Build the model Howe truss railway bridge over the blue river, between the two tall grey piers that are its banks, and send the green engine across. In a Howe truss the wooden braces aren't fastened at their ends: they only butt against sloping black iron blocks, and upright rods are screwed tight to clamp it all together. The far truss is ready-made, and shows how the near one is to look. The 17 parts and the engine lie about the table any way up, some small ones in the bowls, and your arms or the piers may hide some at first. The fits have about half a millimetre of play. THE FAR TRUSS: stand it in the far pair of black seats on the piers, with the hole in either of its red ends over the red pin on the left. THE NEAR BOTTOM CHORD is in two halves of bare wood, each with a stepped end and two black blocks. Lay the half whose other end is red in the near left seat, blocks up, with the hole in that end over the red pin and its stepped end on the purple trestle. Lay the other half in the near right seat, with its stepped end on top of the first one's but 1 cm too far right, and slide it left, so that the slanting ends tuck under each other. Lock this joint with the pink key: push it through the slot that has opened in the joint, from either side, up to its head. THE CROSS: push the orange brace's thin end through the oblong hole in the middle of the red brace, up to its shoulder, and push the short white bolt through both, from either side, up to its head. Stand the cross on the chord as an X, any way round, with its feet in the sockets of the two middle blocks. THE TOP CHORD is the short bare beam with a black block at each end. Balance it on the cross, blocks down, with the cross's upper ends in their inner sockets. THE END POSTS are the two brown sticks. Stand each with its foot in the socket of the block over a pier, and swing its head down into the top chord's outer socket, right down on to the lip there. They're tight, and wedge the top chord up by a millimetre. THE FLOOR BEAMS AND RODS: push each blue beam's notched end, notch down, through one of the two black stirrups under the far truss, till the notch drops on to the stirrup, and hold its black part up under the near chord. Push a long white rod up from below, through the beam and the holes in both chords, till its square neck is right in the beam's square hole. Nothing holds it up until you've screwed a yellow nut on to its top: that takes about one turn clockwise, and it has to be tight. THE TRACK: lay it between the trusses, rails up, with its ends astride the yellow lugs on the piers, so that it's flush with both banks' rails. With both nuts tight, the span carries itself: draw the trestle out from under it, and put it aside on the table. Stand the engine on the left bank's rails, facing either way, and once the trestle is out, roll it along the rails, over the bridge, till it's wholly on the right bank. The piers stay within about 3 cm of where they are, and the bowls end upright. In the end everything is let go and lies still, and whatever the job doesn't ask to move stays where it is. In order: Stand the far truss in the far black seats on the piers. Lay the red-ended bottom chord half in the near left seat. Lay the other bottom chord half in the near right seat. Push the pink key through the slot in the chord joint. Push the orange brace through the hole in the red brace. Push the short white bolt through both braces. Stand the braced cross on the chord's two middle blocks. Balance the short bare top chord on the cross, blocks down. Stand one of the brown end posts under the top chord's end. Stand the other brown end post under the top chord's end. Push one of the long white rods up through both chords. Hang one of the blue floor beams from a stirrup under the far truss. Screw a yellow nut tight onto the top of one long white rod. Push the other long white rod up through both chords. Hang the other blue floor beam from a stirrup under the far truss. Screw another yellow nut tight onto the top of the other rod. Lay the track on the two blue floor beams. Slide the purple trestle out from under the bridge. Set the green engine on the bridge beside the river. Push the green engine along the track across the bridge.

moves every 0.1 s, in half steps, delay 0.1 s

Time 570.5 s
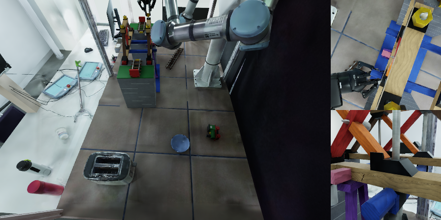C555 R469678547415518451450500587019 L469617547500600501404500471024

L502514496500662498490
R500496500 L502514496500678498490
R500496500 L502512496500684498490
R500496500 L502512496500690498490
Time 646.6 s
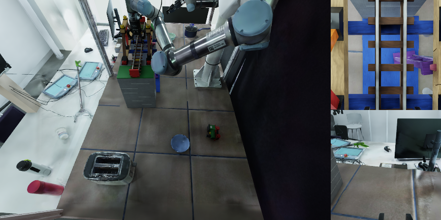C555 R505673704418556494492499600032 L448653514500600500600500502062

L502454500
L502452500
L502452500
L500450500
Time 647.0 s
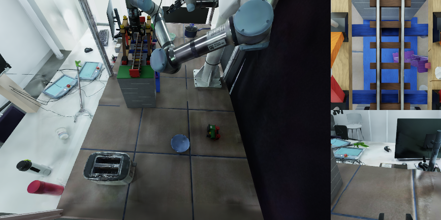C555 R505673704418556494492499600032 L448648514500600500600500502062

L500450500
L500450500
L500450500
L500462498
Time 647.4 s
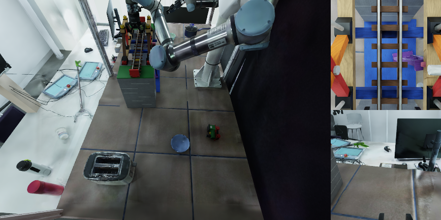C555 R505673704418556494492499600032 L448642514500600500600500502062

L500462498
L500460498
L500456500
L500458500
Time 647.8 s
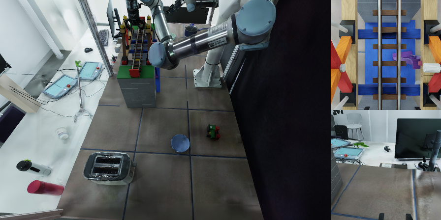C555 R505673704418556494492499600032 L448637514500600500600500502062

L502468500
L502480500
L500488498
L500494498
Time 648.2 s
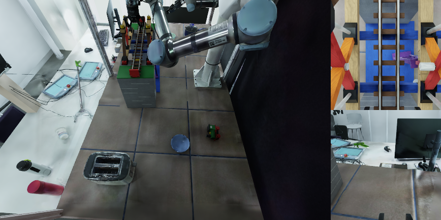C555 R505673704418556494492499600032 L448633515500600500600500502062

hold
hold
hold
hold
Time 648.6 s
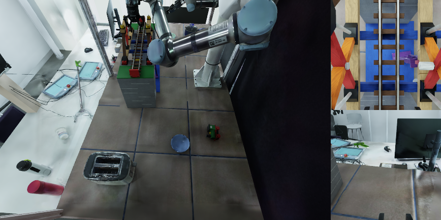C555 R505673704418556494492499600032 L448633514500600500600500502062

hold
R498500498502498500500
R493502490508494498500
R485506477514490497500
R476512461524484497500
R467520444534476496500
R460524426544470496500
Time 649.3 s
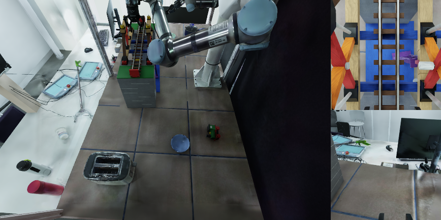C555 R503674701419558494487492599032 L448632514500600500600500502062

R455528406552462495500
R454532388560456495500
R455534370566448494500
R458536354572442494500
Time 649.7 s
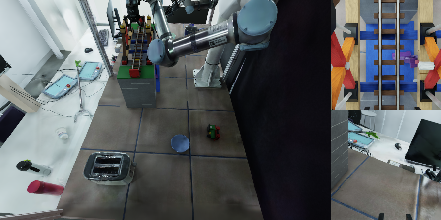C555 R497677690421561495472471591032 L448632514500600500600500502062

R465538342578438494500
R475538329580434496500
R486538320582430495500
R498534316582428495500
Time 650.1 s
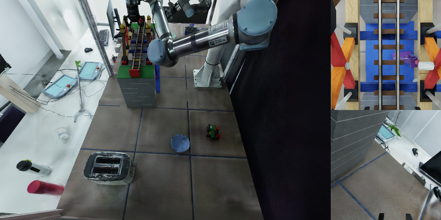C555 R493681673423564495452449571032 L448632514500600500600500502062

R508530313582426497500
R520526313582426497500
R530520316578426498500
R538516324576426498500
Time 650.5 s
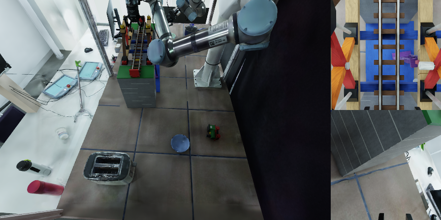C555 R494685651426567494435431532032 L448633514500600500600500502062

R545510333570430500500
R548506347566432500500
R549502363558438501500
R547498379552444501500
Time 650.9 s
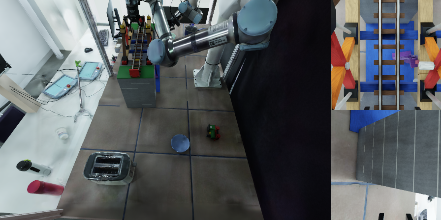C555 R499687629428570493432428486032 L448633514500600500600500502062

R542496398544452502500
R538496420534462500500
R527496442524472501500
R518496463516482499500
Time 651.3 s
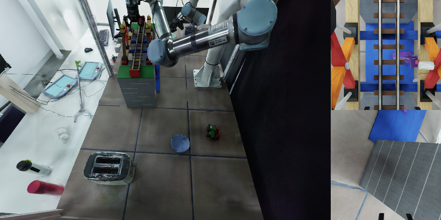C555 R503687618429570492436432463032 L448633514500600500600500502062

R511498477508490500500
R505498488504496500500
R504500494
hold
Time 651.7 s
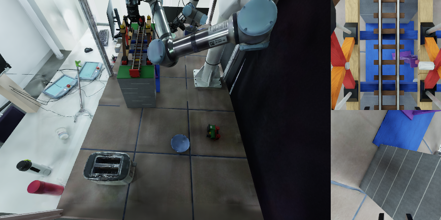C555 R505686615430571492439434456032 L448633514500600500600500502062

hold
hold
R498502494502498500500
R491510478506492500500
R481522453514484501500
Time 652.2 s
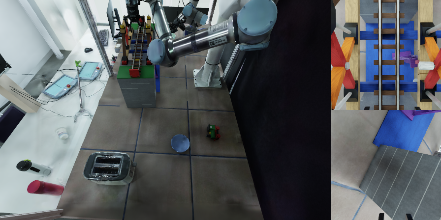C555 R505687614430571492439435455032 L448633514500600500600500502062

R470534422524474501500
R458546388532464502500
R448554357542456502500
R441558329548448501500
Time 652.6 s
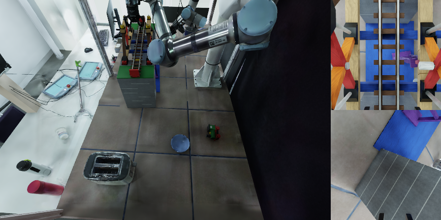C555 R501691604431571492445440442032 L448633514500600500600500502062

R435556305554440501500
R434550287558434501500
R436542277562432501500
R439530271562430503500
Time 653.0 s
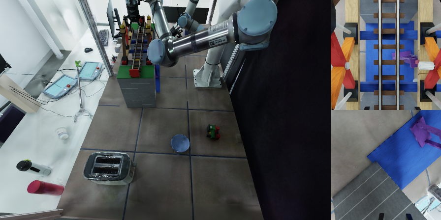C555 R494697584432573491460453421032 L448633514500600500600500502062

R446518275560430503500
R452508282558430503500
R459498296554434501500
R466490316550440501500
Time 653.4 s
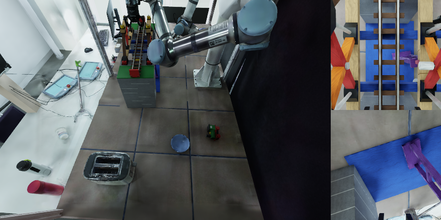C555 R487700554434575490490479403032 L448633514500600500600500502062

R473486341544448502500
R481484373534456502500
R487486407526468501500
R493490440516478501500
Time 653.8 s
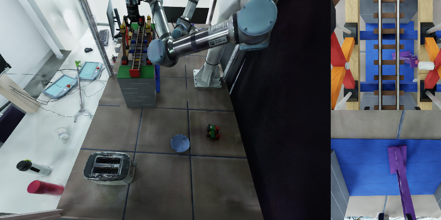C555 R484699536436576490511496401032 L448633514500600500600500502062

R496494466508488500500
R497496482504494500500
R497498490
R498500496
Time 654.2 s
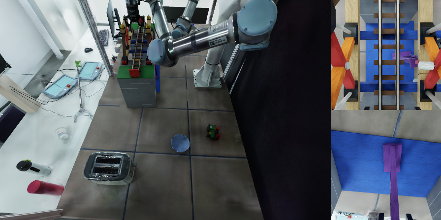C555 R484698532436576490516500401032 L448633514500600500600500502062

R500500498
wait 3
R492508498
R486514499
R482520497
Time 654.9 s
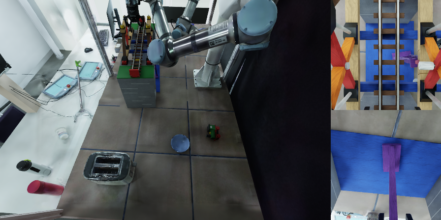C555 R483698531437577489516500401032 L448633514500600500600500502062

R478522499
R480522499
R480520499
R482518499
